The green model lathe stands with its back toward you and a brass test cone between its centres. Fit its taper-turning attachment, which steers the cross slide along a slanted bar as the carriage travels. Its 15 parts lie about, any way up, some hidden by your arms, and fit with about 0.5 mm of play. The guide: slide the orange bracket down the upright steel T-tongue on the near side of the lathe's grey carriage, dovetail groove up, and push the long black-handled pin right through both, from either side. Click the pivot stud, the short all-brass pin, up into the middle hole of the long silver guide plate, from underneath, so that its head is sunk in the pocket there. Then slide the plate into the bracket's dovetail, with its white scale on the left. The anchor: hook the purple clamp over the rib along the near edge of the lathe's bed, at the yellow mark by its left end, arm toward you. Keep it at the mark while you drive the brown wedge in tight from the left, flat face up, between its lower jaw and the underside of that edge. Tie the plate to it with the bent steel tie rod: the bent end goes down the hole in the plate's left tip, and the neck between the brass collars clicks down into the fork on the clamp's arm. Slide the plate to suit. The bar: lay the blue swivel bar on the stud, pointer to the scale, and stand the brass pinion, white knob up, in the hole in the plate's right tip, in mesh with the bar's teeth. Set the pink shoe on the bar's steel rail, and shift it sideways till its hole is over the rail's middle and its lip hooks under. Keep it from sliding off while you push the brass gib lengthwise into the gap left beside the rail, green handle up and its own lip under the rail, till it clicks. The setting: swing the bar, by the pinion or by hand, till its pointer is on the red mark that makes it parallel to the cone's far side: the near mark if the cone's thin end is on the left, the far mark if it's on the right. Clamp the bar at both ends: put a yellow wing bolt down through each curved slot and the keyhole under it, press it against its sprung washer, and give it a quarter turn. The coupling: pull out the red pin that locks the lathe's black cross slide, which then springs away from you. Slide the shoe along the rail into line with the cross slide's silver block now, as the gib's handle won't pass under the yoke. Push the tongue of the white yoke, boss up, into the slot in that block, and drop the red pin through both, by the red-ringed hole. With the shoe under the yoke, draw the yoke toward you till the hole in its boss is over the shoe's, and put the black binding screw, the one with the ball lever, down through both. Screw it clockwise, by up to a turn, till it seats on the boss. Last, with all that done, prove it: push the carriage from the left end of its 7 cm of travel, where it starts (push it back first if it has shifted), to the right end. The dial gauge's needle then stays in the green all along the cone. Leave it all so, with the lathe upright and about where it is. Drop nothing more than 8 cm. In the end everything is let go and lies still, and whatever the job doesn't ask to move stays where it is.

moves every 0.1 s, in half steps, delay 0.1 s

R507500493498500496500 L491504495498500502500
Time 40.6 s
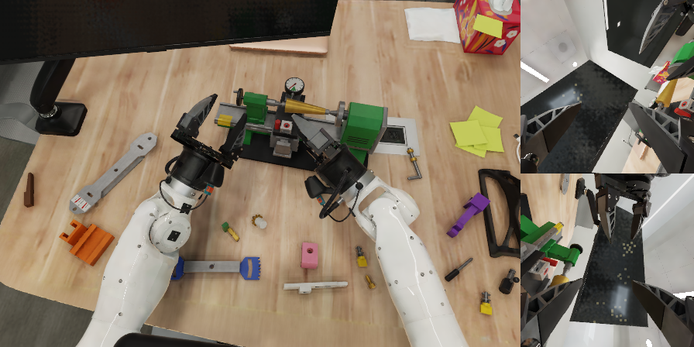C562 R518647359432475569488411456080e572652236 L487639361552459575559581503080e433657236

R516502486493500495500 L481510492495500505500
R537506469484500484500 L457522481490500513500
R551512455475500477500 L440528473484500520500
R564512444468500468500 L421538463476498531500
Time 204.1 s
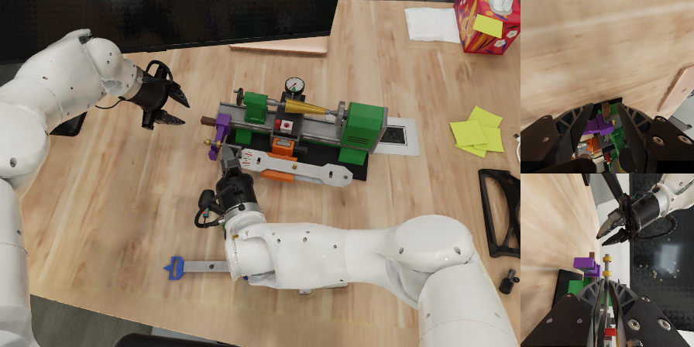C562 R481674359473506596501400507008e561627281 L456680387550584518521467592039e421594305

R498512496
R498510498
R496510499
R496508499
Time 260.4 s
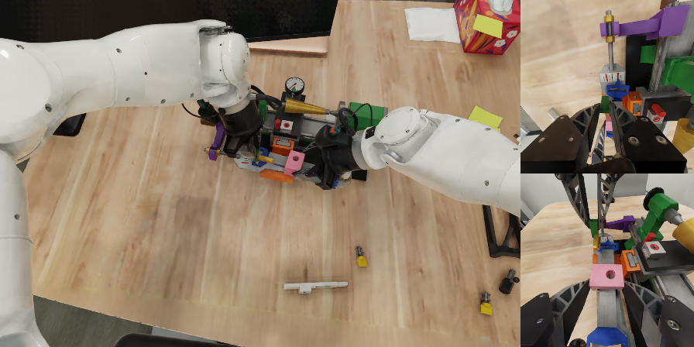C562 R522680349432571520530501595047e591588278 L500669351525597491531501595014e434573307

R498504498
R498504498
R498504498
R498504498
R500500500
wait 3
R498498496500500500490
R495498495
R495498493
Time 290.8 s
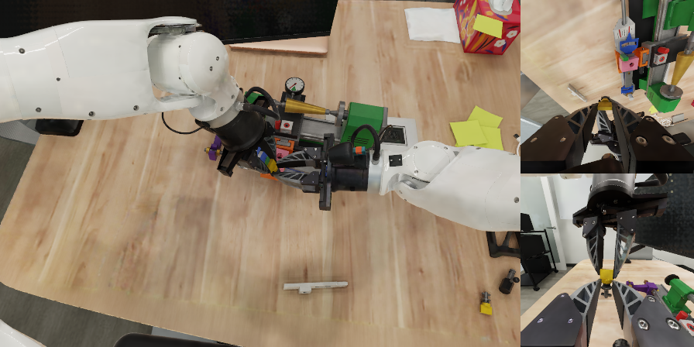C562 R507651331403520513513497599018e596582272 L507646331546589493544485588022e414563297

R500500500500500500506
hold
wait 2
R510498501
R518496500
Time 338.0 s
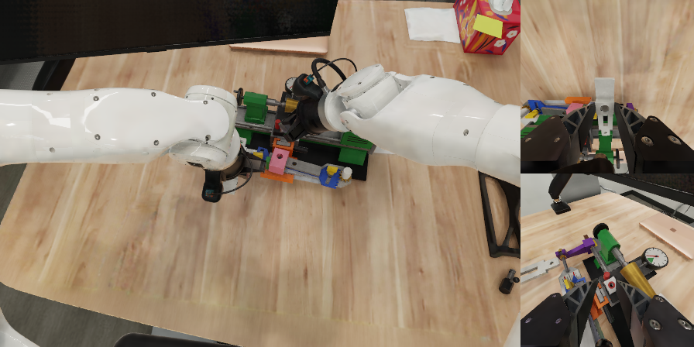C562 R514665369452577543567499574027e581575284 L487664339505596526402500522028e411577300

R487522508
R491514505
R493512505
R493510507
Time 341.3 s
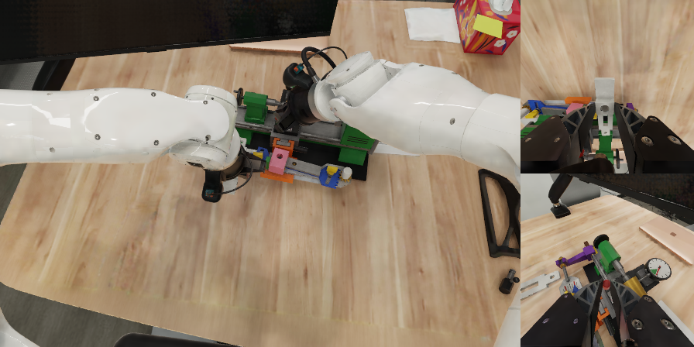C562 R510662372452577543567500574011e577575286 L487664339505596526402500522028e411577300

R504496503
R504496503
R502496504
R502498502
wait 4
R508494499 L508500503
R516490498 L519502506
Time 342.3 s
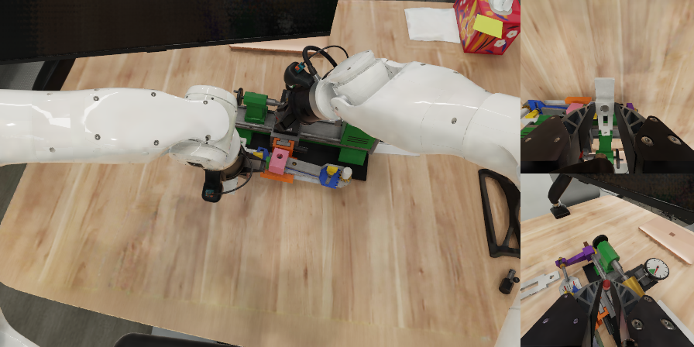C562 R511661373452577543567500574011e578574286 L487664339505596526402500522028e412577300

R538482495 L546502513
R554474493 L567504520
R572462495 L586506526
R578456494 L592510529
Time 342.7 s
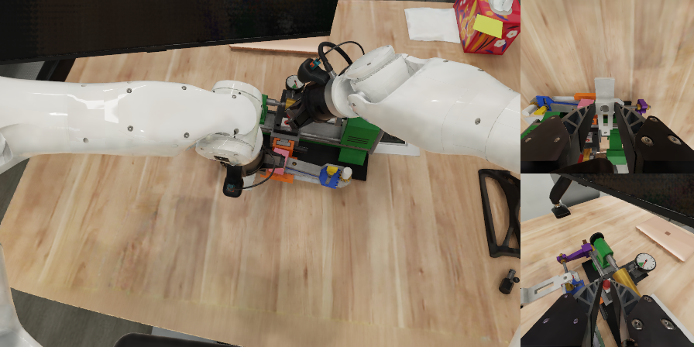C562 R518657371452577543567500575011e582572282 L498665341505596526402500522028e421578304

R570460497 L572516527502500498490e565532520
R558468497e537498469 L547524524e544534511
R540480497e528504478 L520528516
R526488497 L509522511
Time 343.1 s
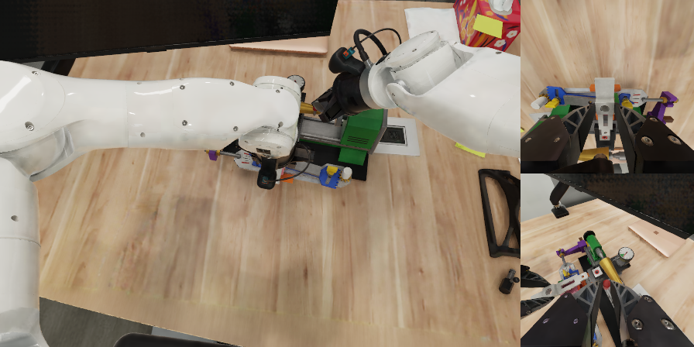C562 R531650370453577543567499574011e589569277 L510669347506596526402500522028e433582308

R512498497 L501512508
L500504502
hold
hold
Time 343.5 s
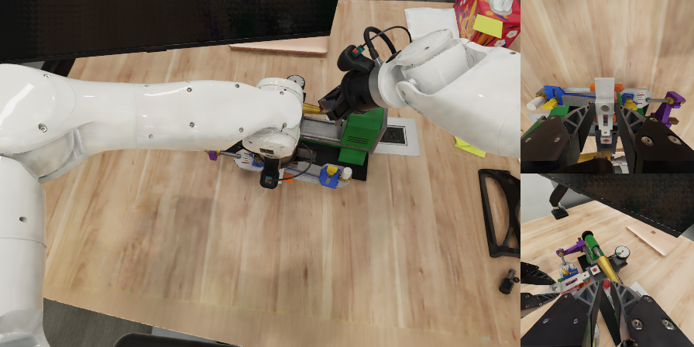C562 R533649370453576544567500574011e591569275 L511670348506596526402500522028e435584308

L500506502
L499510504500502502490
L499510504
L501508506
L501504510
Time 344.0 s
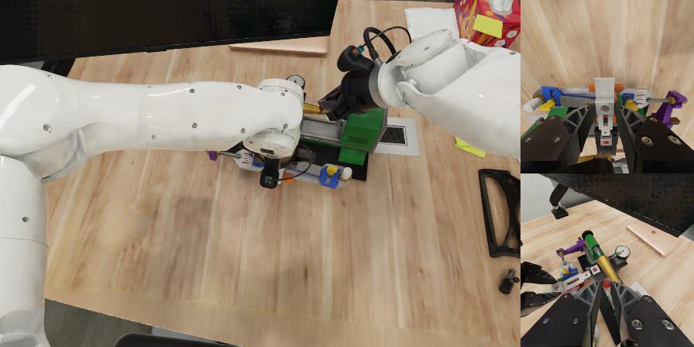C562 R533649370453577543567500574011e591569275 L511672349506596526403499523028e436584308

L501502512
L502502516
L504502516
L501500510
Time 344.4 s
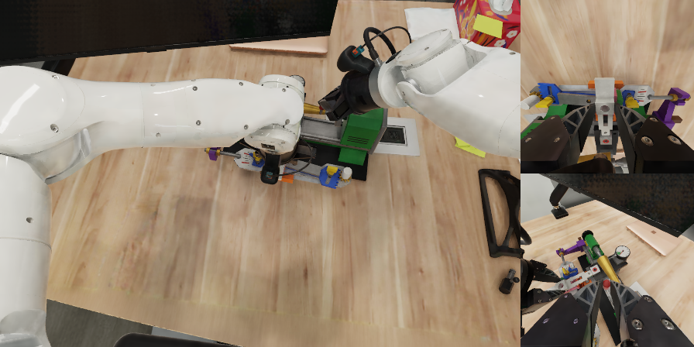C562 R533649370453577543567500574011e591569275 L512672351506596526403499523028e437585308

L501500510
L504500514
L503500510
L503500510
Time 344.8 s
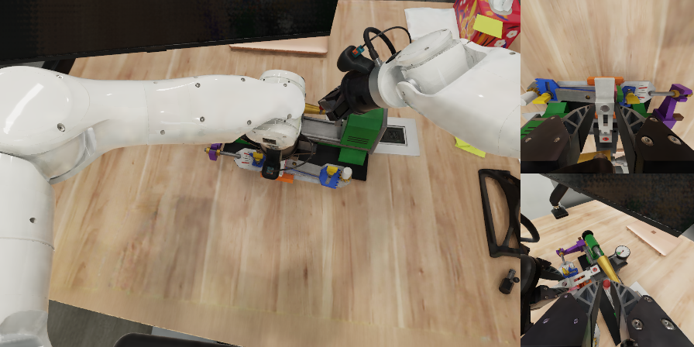C562 R533649370453577543567500574011e591569275 L512672353505596526403499523028e438585309

L503500512
L504500514
L504500514
L503500508
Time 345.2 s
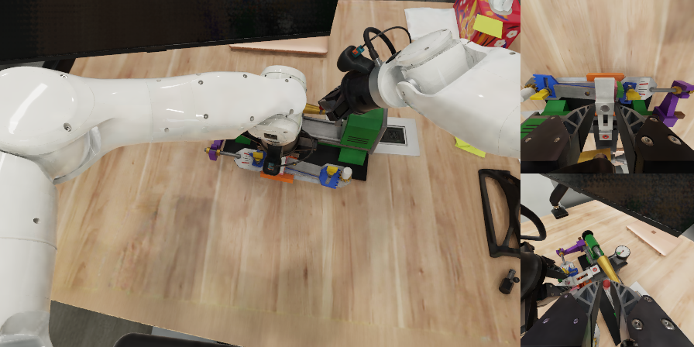C562 R533649370453577543567500574011e591569275 L512672355505596526403499523028e439585309

hold
L500500500
hold
hold
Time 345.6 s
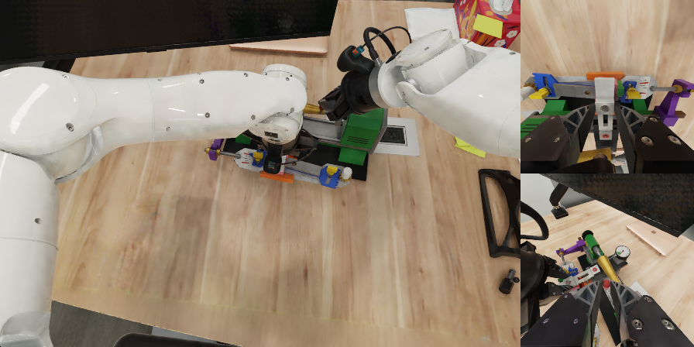C562 R533649370453577543567500574011e591569275 L513672356505596526403499523028e440585309

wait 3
L500500502
L500500502500500500514
L500500502500500500507
L500500502500500500505
hold
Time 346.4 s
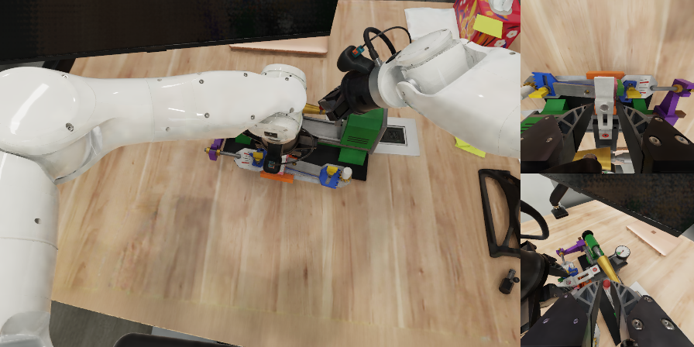C562 R533649370453577543567500574011e591569275 L513672356506596527403499523035e439585309

hold
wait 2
L500492498
L500484496
L497466492
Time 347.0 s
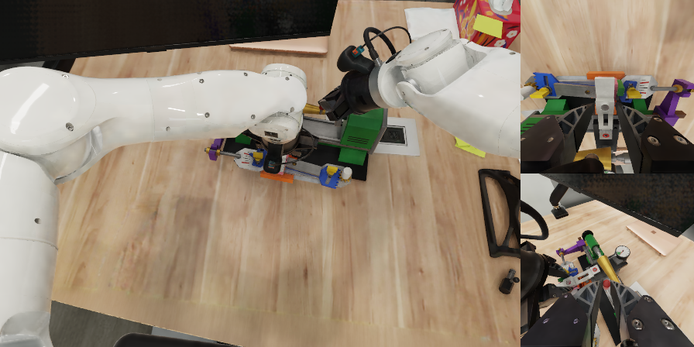C562 R533649370453577543567500574011e591569275 L513672356506596526403499523035e439585309

L497454490
L497456492
L497466494
L498482498
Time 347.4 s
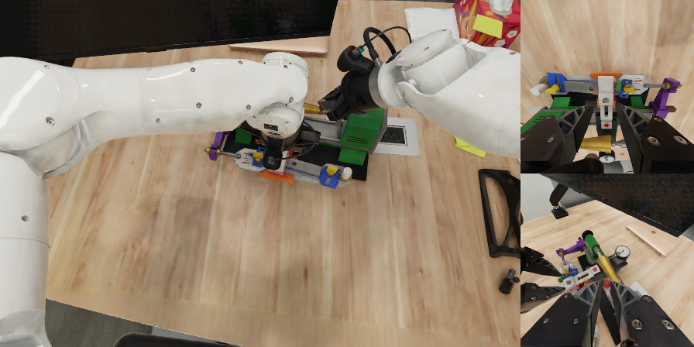C562 R533649370453577543567500574011e591569275 L512664354506596526403499523035e437581308

L498492502
hold
hold
L487496496
L477492493500500496500
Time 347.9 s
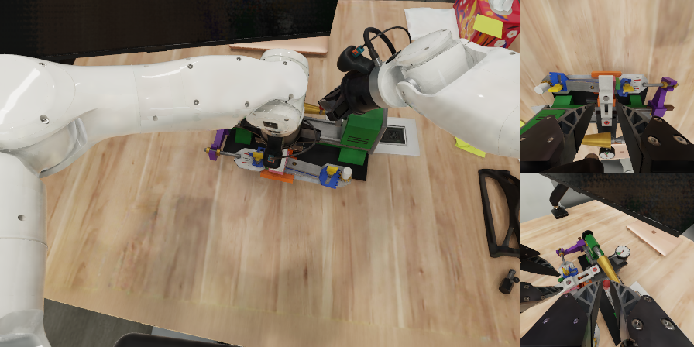C562 R533649370453577543567500574011e591569275 L512663353506596526403500523035e435580308

R492504503500506500490 L451486482499500488500
R482506504500512500490 L430480474498500482500
R462512505500524500490 L405474463496500470500
R446520505500536500490 L394470457495500462500
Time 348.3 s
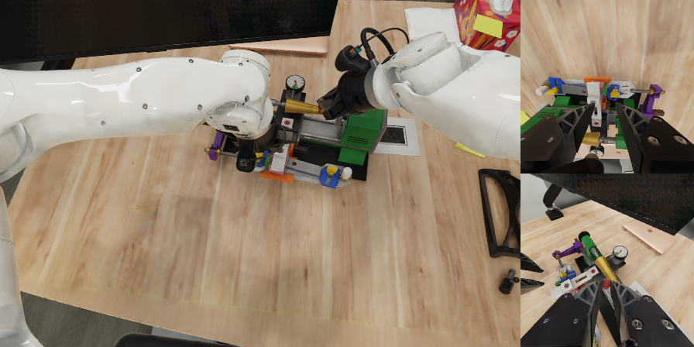C562 R532650371457576548573499568011e590570276 L501660349516596525403510523035e419580303

R434526500500544500490 L388472455495498462500
R430530501500550500490 L396472454496500464500e364536378
R431534498498538502490e460540539 L411476463495498474500e402534391
R439540495498526500490e460542537 L428482471496498480500
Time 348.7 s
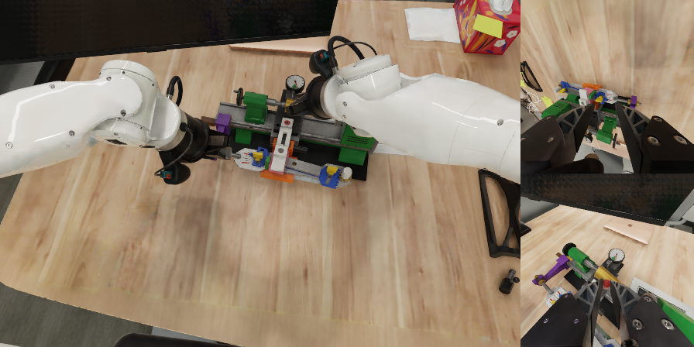C562 R522653374476575561592498539011e585573281 L480654341540589522409535523035e390584283

R465540496498514500490 L455488481499500488500
R477534495 L468494488
R494516501 L489496491
R496506500 L498498498
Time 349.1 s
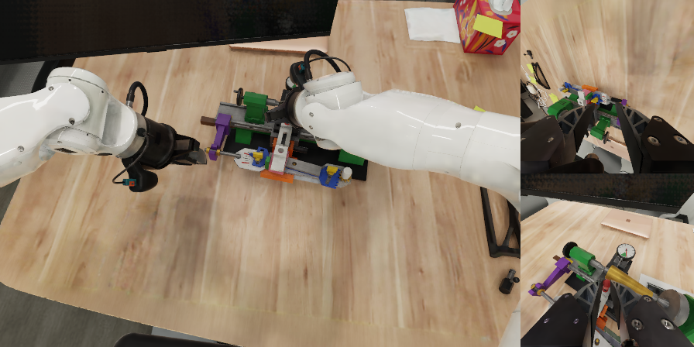C562 R516659373481576562595498531011e581579285 L471652337546586520412542522035e382586271

hold
hold
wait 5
R500504500
R500508498
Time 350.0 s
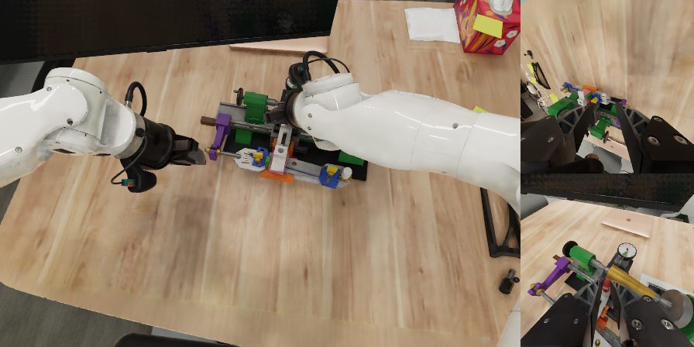C562 R516660373481576562595498531011e580579285 L471652337546586521412542522035e382586271

R500512498
R502514498
R502514500
R502514500
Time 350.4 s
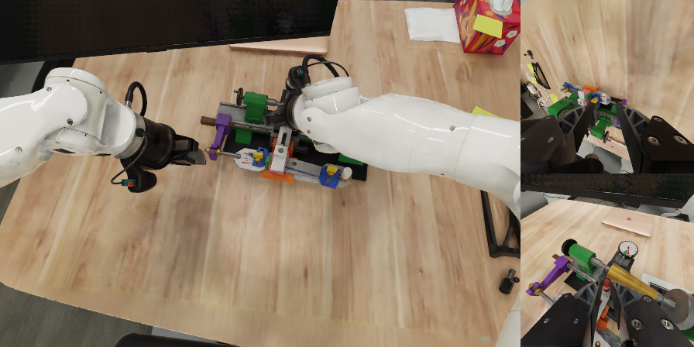C562 R515662373481576562595499531011e580580285 L471652337546586521412542522035e382586271

R500514500
R500516498
R500516498
R500500500
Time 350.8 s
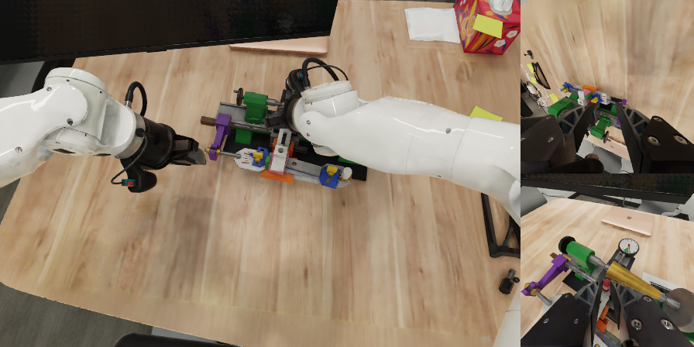C562 R516664373481576562595498531011e580581286 L471652337546586521412542522035e382586271

R500500500
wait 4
R500504498
R502510498
R502514498
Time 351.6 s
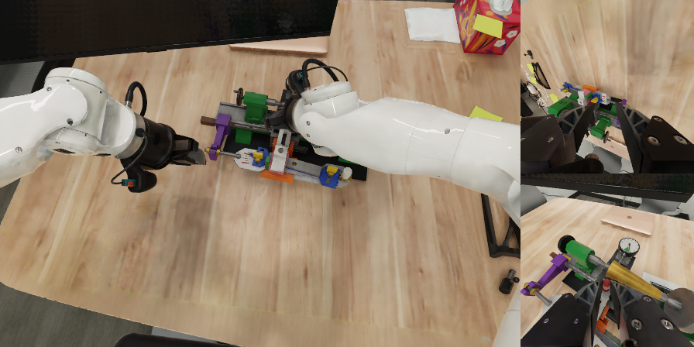C562 R516664373481576562595498531011e580581286 L471652337546586521412542522035e382586271

R500500500
R500500500
hold
hold
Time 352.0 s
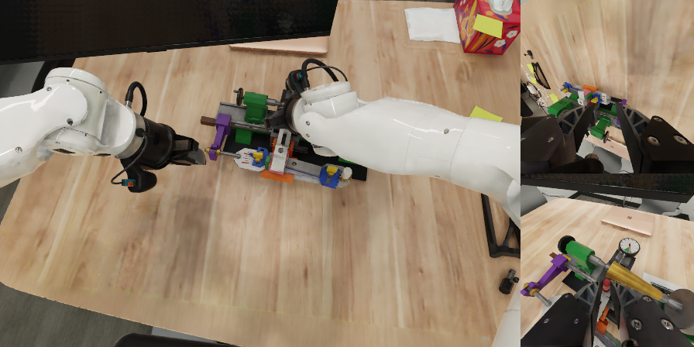C562 R515664374481576562595498531011e580581286 L471652337546586521412542522035e382586271

hold
R500500498
R502498498502500500491
R502498498502500500514
R502498498500500500508
R502498500500500500505
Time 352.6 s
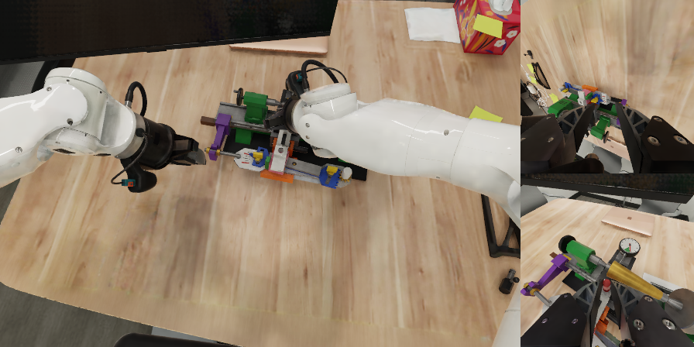C562 R515664373481575563595498531016e580581286 L471652337546586521412542522035e382586271

R502496502
R502496502
R502496502
hold
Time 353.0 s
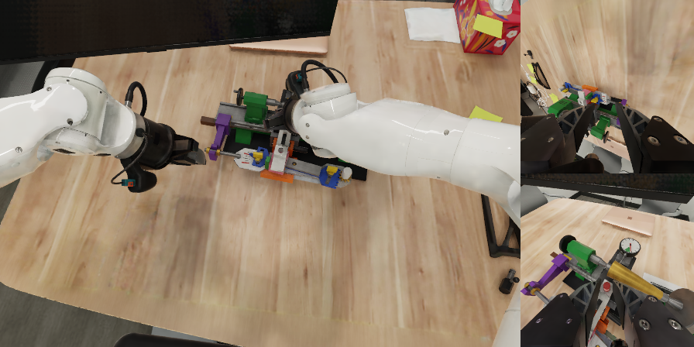C562 R515664373481575563595498531018e580581286 L471652337546586521412542522035e382586271

R503494496
R505490491
R506480485
R508472481
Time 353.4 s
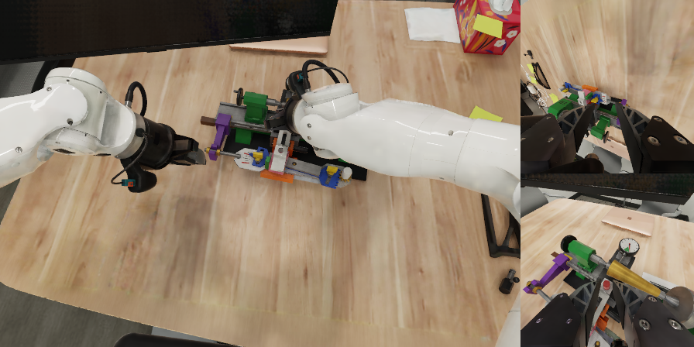C562 R516663372481575563595498531018e581580285 L471652337546586521412542522035e382586271

R508474483
R508478487
R505488493
R502494500
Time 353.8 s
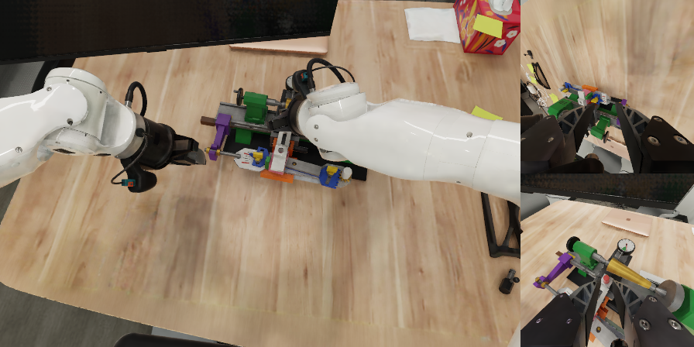C562 R517659369481575563595498531018e584578283 L471652337546586521412542522035e382586271

hold
hold
R505494493
R508488485
R533492470500492498500
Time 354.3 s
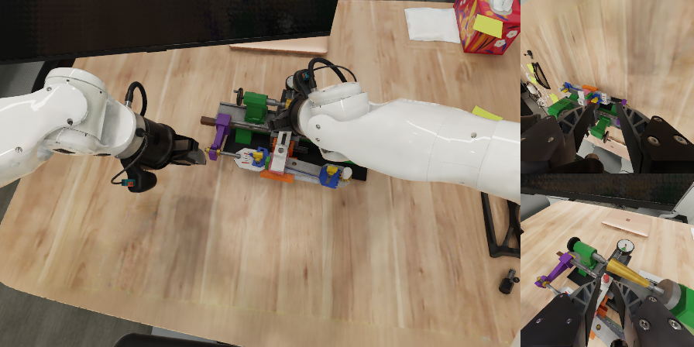C562 R517658368481575563595498531018e586577281 L471652337546586521412542522035e382586271

R557502459499484494500
R592516448497476490506
R608522442497466488506
R620526441498462484505e577512408
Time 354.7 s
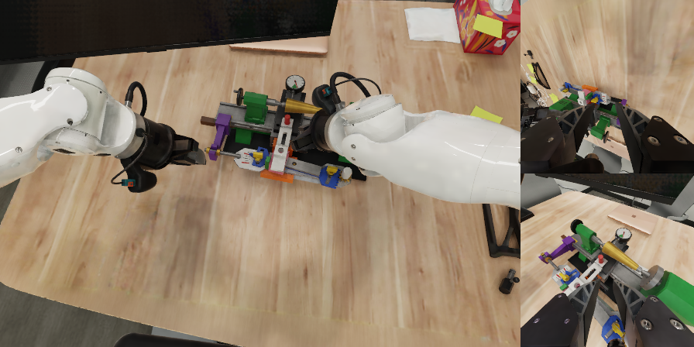C562 R529660358474578558588494548022e595575272 L471652337546586521412542522035e382586271

R620524441498460484500e567514409
R617530437496456484500
R617528439496452480500
R613520448498452480505
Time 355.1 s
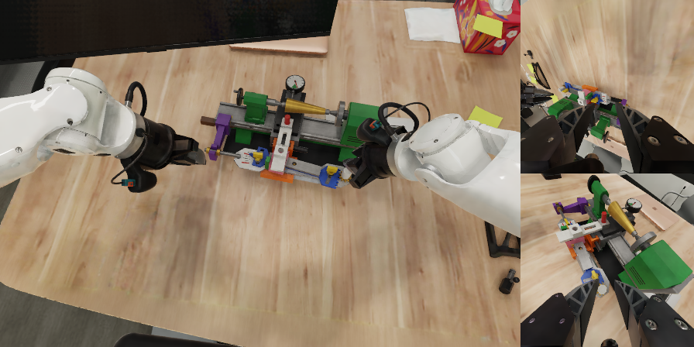C562 R550667344466583544564486576025e607577256 L471652337546586521412542522035e382586271

R609518450498450480505
R607520451498448480500e517510460
R605520453497448478500e514514468
R602528447496448480500
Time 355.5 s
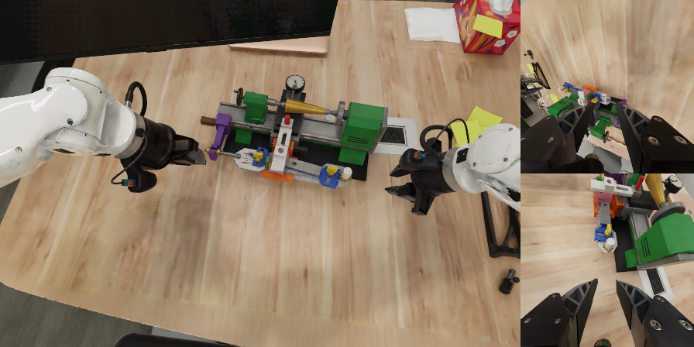C562 R571671333464589528526480595030e610576247 L471652337546586521412542522035e382586271

R602532441495448478500
R604528445495448478505
R600526445496446480505
R604528445495448478500
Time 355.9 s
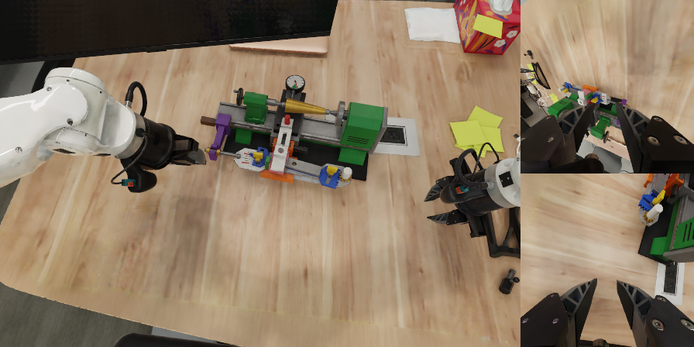C562 R591677321470595512483483597033e612578244 L471652337546586521412542522035e382586271

R604530441495450478500
R603528439496452480500e509522475
R603528439496454482500e510526471
R601536433494460485500
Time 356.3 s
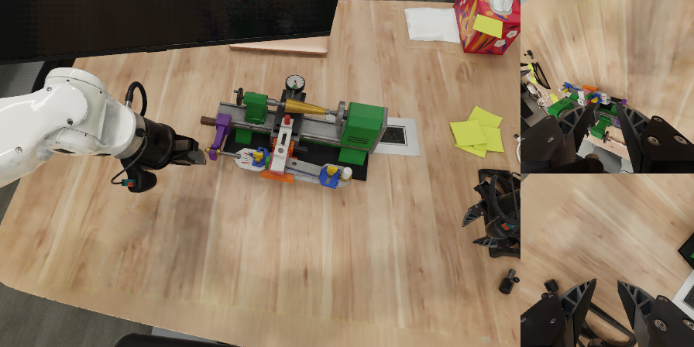C562 R612682310483599500445490583034e613580241 L471652337546586521412542522035e382586271

R596536432494466487500
R580528444497476490500
R567524452497482494500
R542516469498488496500
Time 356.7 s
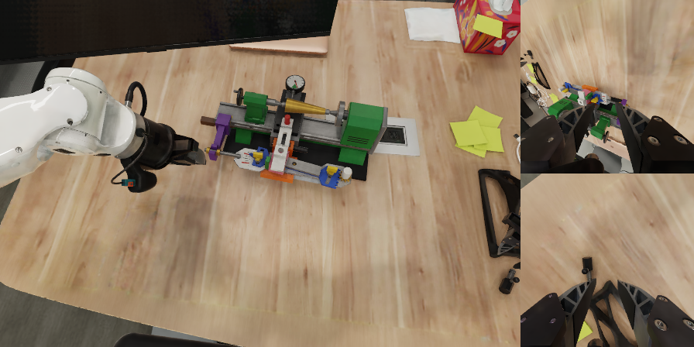C562 R630688299492600495426498567034e614583236 L471652337546586521412542522035e382586271

R527512476498496496500
R511506489
R505504493
hold
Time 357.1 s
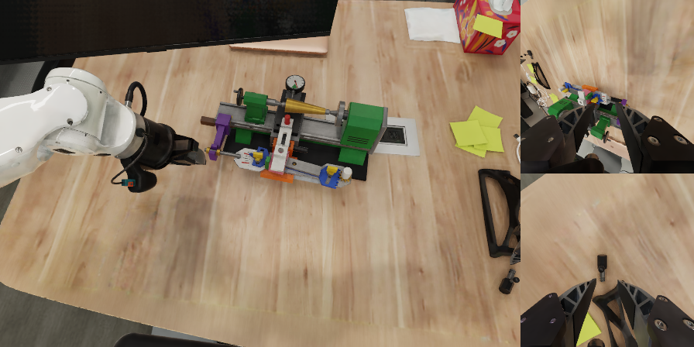C562 R635689295495600494424499565034e614585235 L471652337546586521412542522035e382586271

hold
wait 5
R502508498
R503514494502498500500
R507528489502498498495
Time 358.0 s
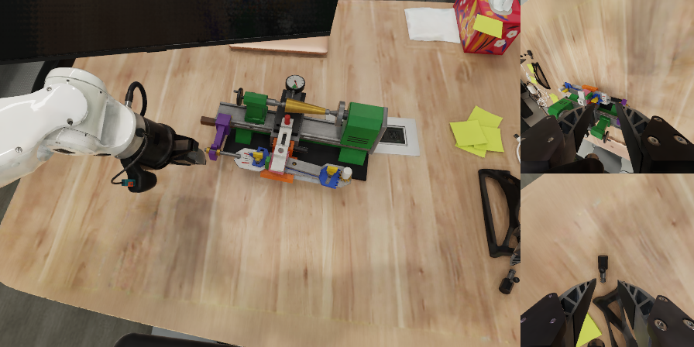C562 R636690295495600494423499564034e614585235 L471652337546586521412542522035e382586271

R506534487502498498495
R504526485
R501522492
R501522496
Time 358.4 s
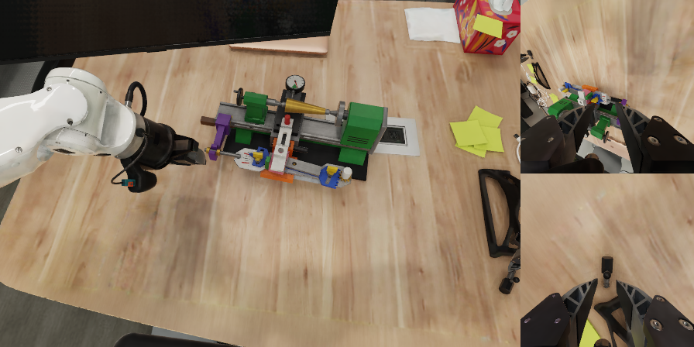C562 R637695293496600496423499563030e614586235 L471652337546586521412542522035e382586271

R501522496
R501516496
R500514496
R500516496
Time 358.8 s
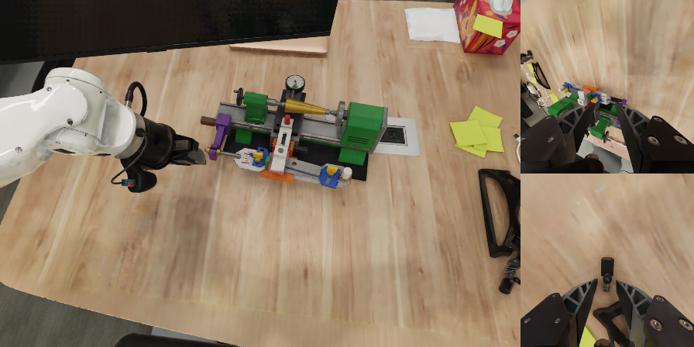C562 R637699293496600496423499563030e614586238 L471652337546586521412542522035e382586271

R500516498e496492519
R502514498e496490519
R503504506
R501500508502500498471
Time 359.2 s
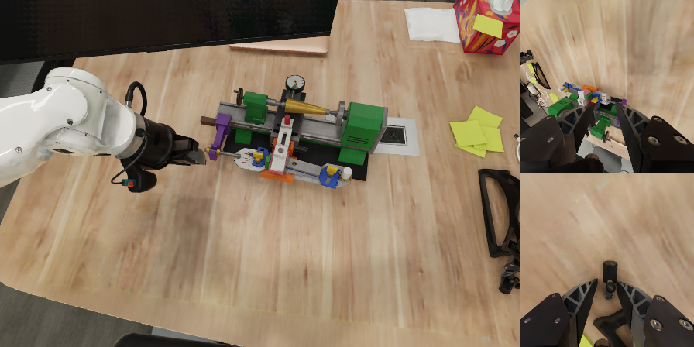C562 R637702292496600495423500563030e613586240 L471652337546586521412542522035e382586271

R500500502502500498471
R498500500500500500485
R500500498500502500490
R502500498500502500490
